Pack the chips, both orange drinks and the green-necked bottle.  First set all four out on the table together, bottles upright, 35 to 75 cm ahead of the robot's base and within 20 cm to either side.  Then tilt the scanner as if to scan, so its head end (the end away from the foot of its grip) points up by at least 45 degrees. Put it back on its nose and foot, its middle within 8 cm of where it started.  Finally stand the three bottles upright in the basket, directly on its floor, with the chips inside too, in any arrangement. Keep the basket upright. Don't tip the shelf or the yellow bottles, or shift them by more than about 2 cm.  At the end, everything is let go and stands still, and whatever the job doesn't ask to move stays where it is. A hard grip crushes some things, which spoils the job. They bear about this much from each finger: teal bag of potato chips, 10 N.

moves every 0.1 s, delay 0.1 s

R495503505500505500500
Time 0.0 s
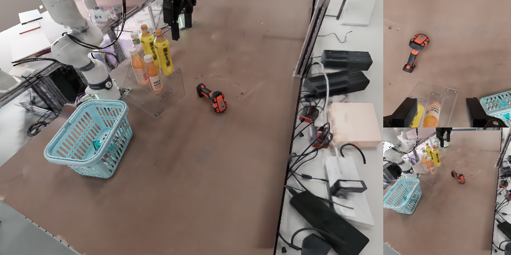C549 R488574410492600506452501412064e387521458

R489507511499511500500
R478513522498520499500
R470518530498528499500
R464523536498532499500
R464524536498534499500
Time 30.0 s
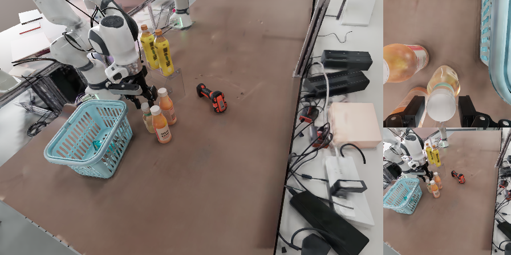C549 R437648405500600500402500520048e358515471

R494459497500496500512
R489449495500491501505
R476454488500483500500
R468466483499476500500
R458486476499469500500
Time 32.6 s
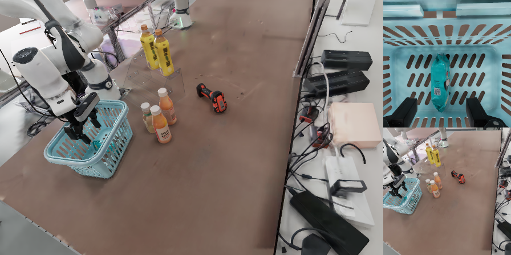C549 R385654375507600499479500402064e339519465

R505543504500502500500
R504542502
R504535500
R502523499
R500517499
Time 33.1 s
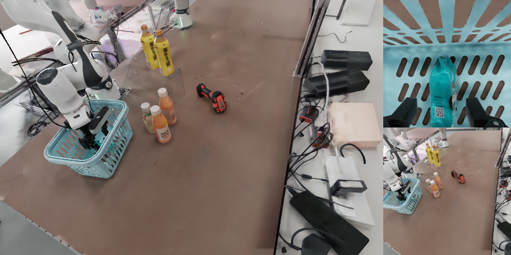C549 R386673377506600499477500403064e359517453

R500508499500501499471
R500502499500501499471
R501499500500500500473
R499500501500500500481
R499501501500500500488
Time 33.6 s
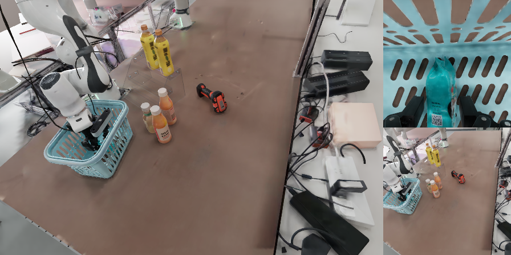C549 R387676376507600499477500403044e370518451

R500500501500500500495
hold
hold
hold
hold
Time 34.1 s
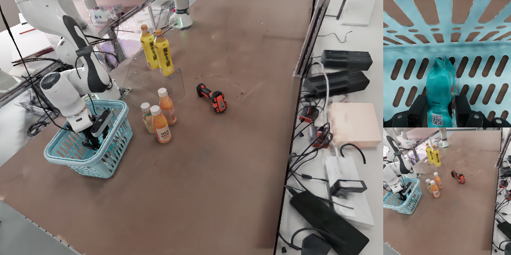C549 R387676377507600499477500403035e370518451

hold
hold
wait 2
R499496500
R499491500
R500487500
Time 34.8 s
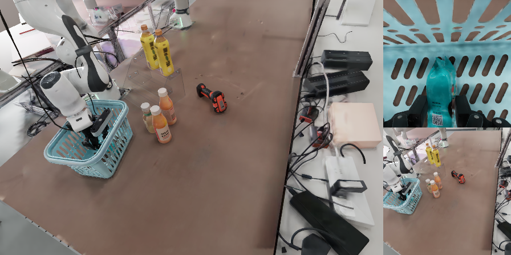C549 R386675377506600498477500403035e366518452

R500487500
R500470500
R502451500
R498433499
R498434503
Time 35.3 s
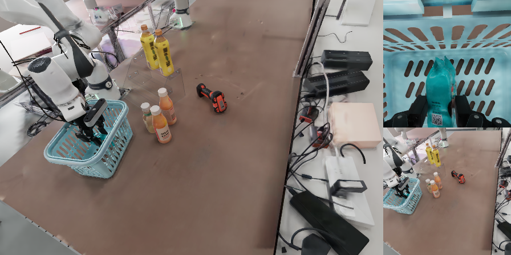C549 R387658376508600498477500403035e341519462

R507437507
R509436507
R511439511
R515443515
R525464521
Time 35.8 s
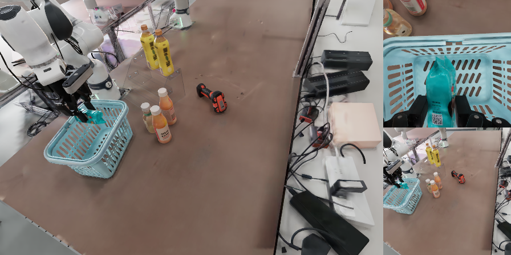C549 R391625380507600498477499403035e322525479

R531479524
R545491527
R555490528
R561490527
R562491523501499500500
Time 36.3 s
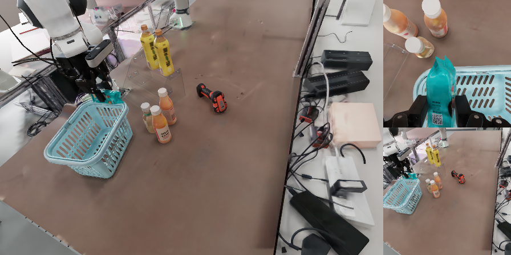C549 R412615393507600498477500403035e323525478

R558491520
R554492518e534487488
R539494512e528490493
R527496508
R511498504
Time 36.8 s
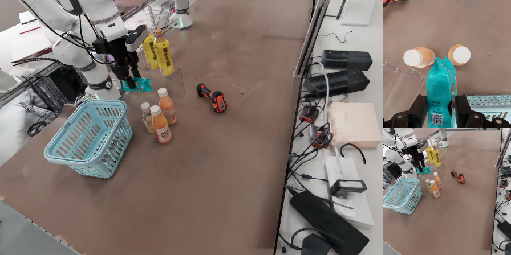C549 R438611402507600498478500402035e336519472

R504499503
hold
hold
R501500502
hold
hold
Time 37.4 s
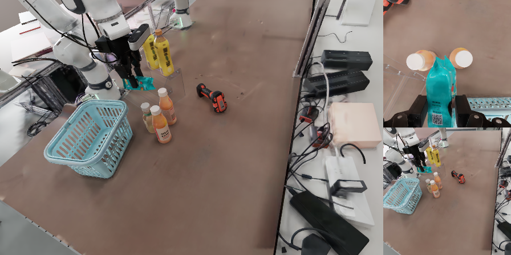C549 R440611403507600499478500403035e338518471

hold
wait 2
R510501502
R518502505
R537505510
R548506514
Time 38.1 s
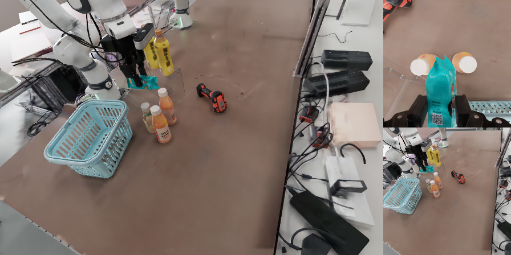C549 R445611405507600499478501402035e343517470

R559507517500499500500
R561508517
R559515516
R556523515
R547538513
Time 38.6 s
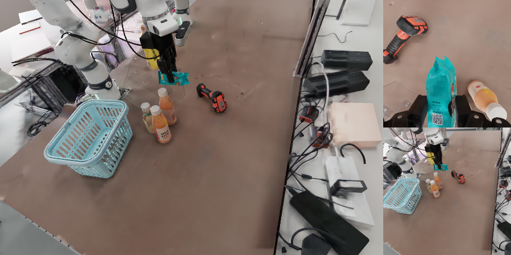C549 R475618414507600499479501402035e366516465

R539547510
R528555507
R523557505
R516559503
R511561502
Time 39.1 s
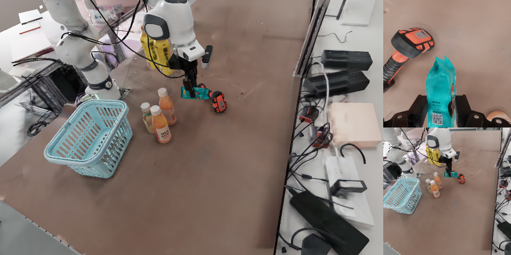C549 R492646419506600499479501402035e390521462

R507554501
R505548501
R503536500
R502530500
R502519500
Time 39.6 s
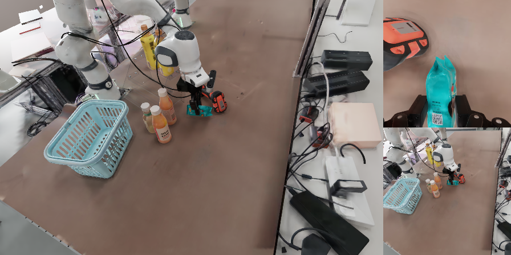C549 R494672420506600499479501402035e405530459

R502513500
R502504499
hold
hold
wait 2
R500500500500499500529
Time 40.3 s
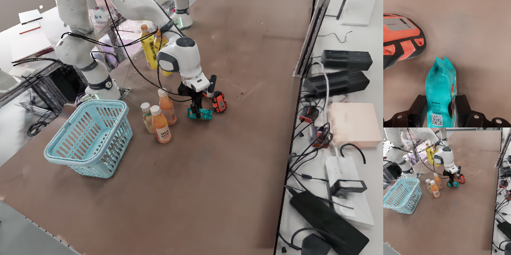C549 R495677420507600499479501402035e408532458

R500500500500499500529
R500491500500500500527
R500482501500500500520
R500465504500503502513
R501455506500505503506
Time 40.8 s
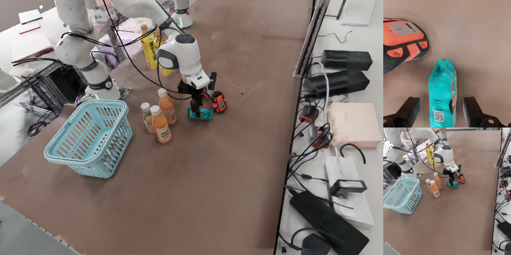C549 R495672420507600500479501402061e406530459

R506454513502510504500
R509460519503516505500
R513476526504521508500
R517485531504525509500
R520495533505527509500
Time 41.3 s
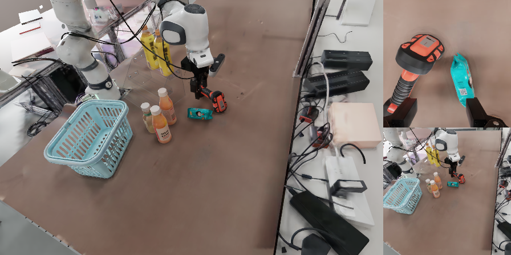C549 R500652430498600505452503413064e401527463

R520499532506527509500
R516500528505523508500
R515499523504519507500
R509503515502513504500
R505508508501507503500
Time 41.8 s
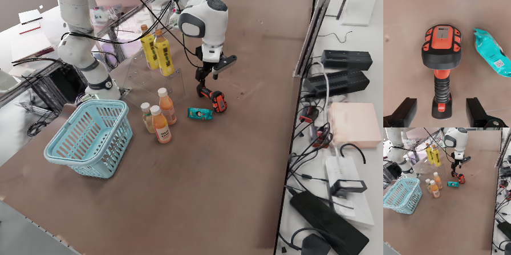C549 R509652446489598516419501441064e411533465

R501508502500503501500
R501502501
hold
hold
hold
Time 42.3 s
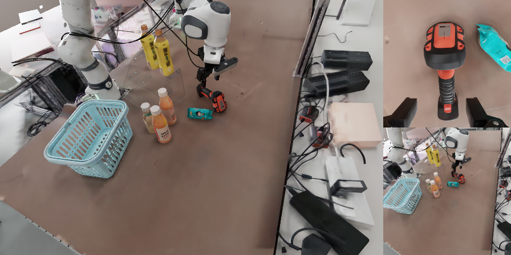C549 R510654447489598518417500444064e413535465

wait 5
R500507499500499500500
R499515499
R499528498500497500500
R499535499500495500500
R500532500500496500500
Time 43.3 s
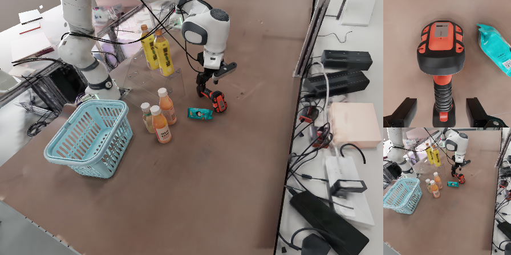C549 R508661446487598517419499441064e415536465

R501526500501497499500
R501517500
R501514499
R502507500500500500460
R502502501500500500460
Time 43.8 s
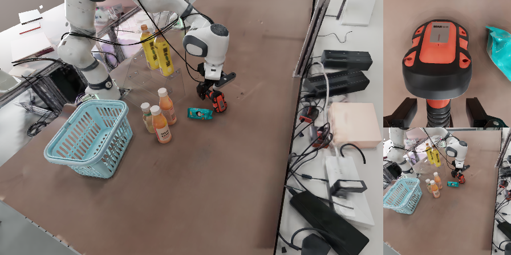C549 R508672446487598517421500438063e419540465

R502499501500500500460
R501500501500500500460
R501500500500500500460
R501500500500500500460
R501500500500500500467
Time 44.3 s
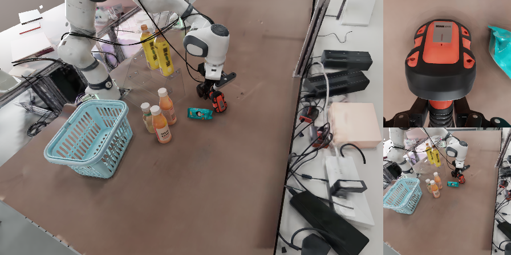C549 R508672446487598516421500438033e419541465

R501500500500500500468
R501490500500500500468
R501480499
R501460499497503500490
R501448499495505500490
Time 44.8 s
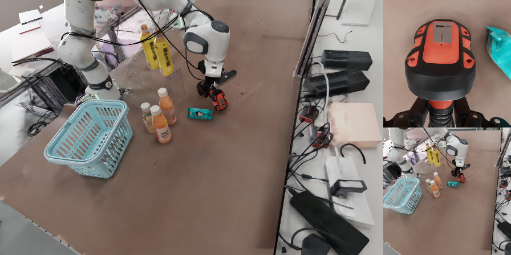C549 R509667446487598516421500439033e417539465

R503450500489510499490
R505459499485514499490
R506476497481516499490
R507484497480518498490
R508492495479518498490
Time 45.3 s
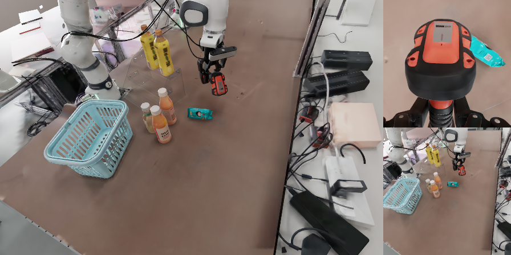C549 R511646445490599494408489462033e409532472

R508495497480517498490
R508497496480517498490
R509496495480518498490
R508495495480518499490
R509494496480518499490
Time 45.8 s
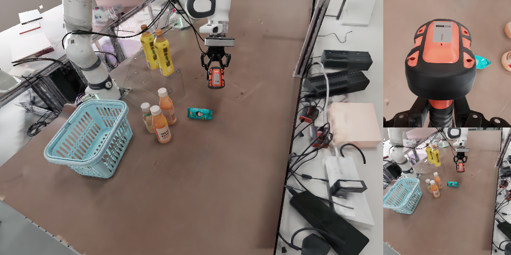C549 R515644444487591462401485500033e413536481

R509495496480518499490
R509494496480518499490
R509494496481517499490
R509494498482515499490
R506495498487511499490
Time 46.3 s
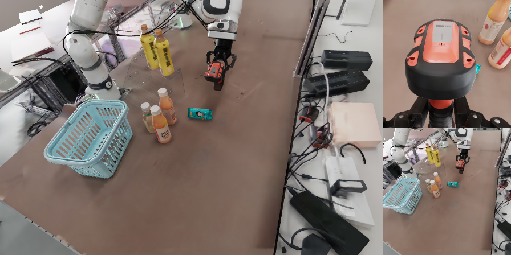C549 R519643443472574438407495537033e425551492

R505495498491508500490
R502496498497504500490
R501498499
hold
hold
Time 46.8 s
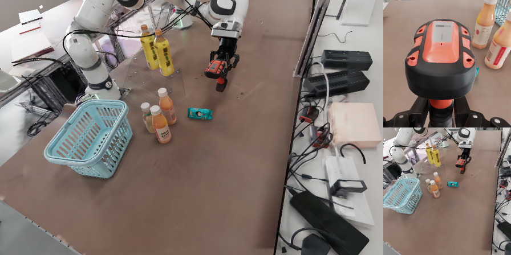C549 R520642442466567434411500546033e430560494

hold
hold
R499501501503497500490
R498503502506494501490
R495506505511490501490
R494509506515486501490
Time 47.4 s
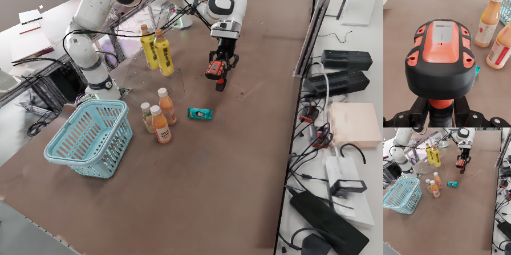C549 R520643443470571436408496539033e427556493

R493512507518484501490
R491513506519483501490
R493514506520482501490
R493514507520482501490
R493513507519483502490
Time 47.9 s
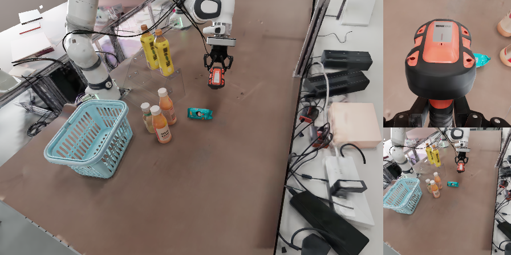C549 R517649446485589457401485505033e417540485

R494513507519483502490
R494513507520483501490
R494511506520483501490
R493511504520483501490
R493511505520482502490
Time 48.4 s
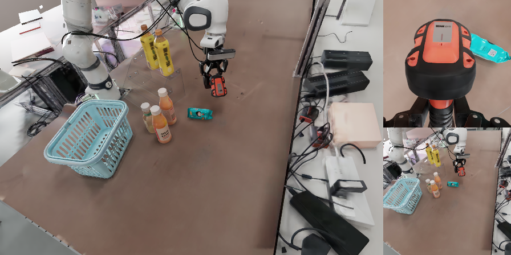C549 R513655449490599487407486467033e413534474

R493512499519483501490
R493511495518485501490
R495518493514488501490
R498524494511492501490
R501526498505496501490
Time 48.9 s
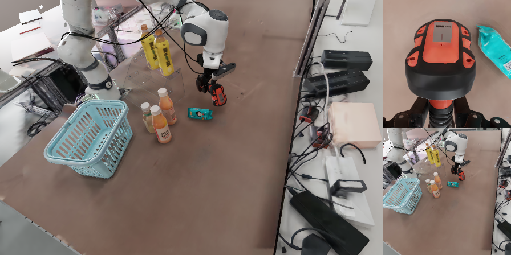C549 R508663446488598514420498440033e415536465

R502522501
R503513503
R502508502
R502504500
R502501500
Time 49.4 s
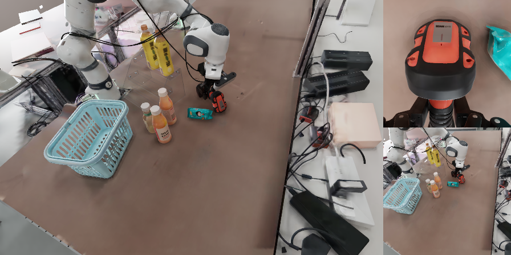C549 R508672446486598516421499438033e419541463

R502500501
R502500501
R502500501
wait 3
R500500500501500500531
R500500500501500500531
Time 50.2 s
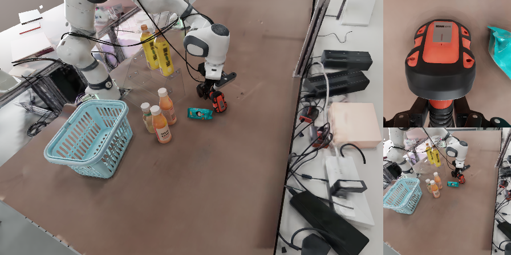C549 R508672446487598516421499439033e419540463

R500491499500499499531
R499482499500499500525
R494468493499495499518
R490461486497490497511
R483468474495482494505
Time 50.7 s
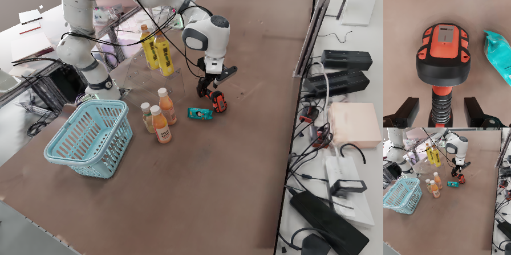C549 R509662444488598515425501434062e415537463

R478479468495476493500
R478493462494474491500
R478496461494473490500
R479497468494476491500
R481497472495479492500
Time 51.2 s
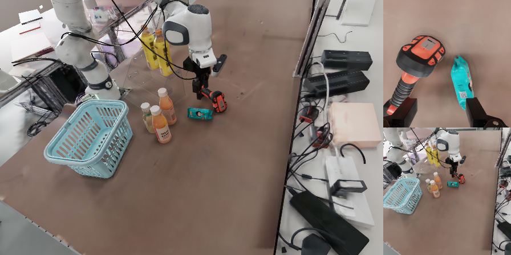C549 R500653426500600503462502407064e401527461

R489504482497486495500
R492511490498493498500
R498509498499497499500
R500504500
hold
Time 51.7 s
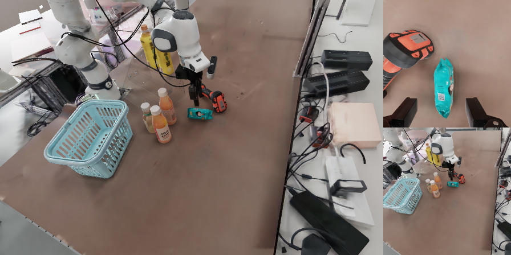C549 R496654419507600499480500402064e396525460

R498501501
R498501501
R498501501
R498501501
R498501501
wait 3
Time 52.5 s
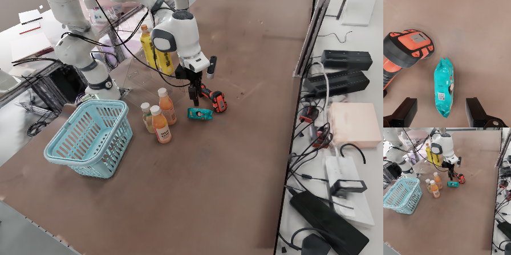C549 R495655419507600499480500402064e397525460

hold
R500508500
R500517500
R501532499
R502540500
R502538500
R502531500
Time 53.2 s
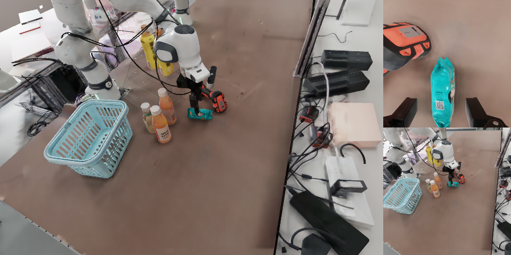C549 R495668420507600499480500402064e403528459

R502520500500501500471
R502515500501501500471
R502507500501500500473
R501502499500500500481
R501500500500500500488
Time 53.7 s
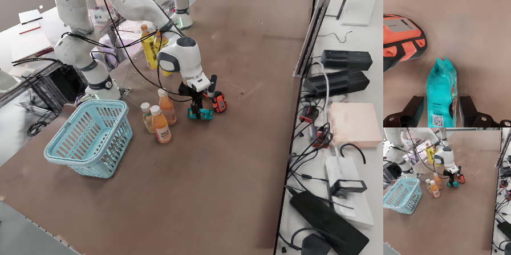C549 R495677420507600499479500402044e408532457

R501500501500500500495
hold
hold
R500491500
R500482500
R498462500
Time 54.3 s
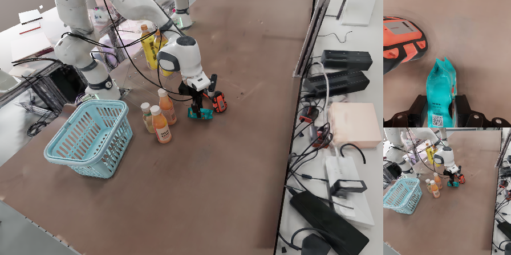C549 R496674420507600499479501402035e406531458

R496450499
R493440499
R490439499
R485439498
R482440497
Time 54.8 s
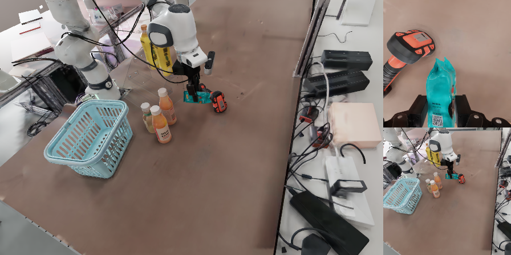C549 R493646419508600499479501402035e390522461

R474443496
R468446495
R461457494
R458466494
R466481495
